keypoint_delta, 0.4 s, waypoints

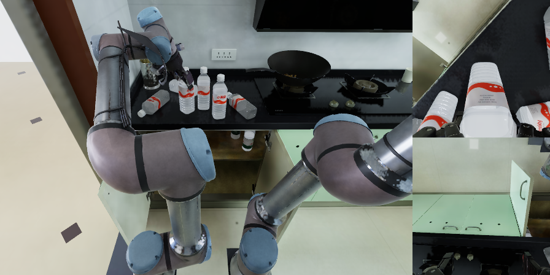R 539 186 411, 10 87 49, -99 10 3, 88. L -87 418 832, 31 90 30, -70 1 71, 59. Camera 583, 1 66 75, 100 -1 0

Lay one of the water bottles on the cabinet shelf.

L521498402492511457415522499
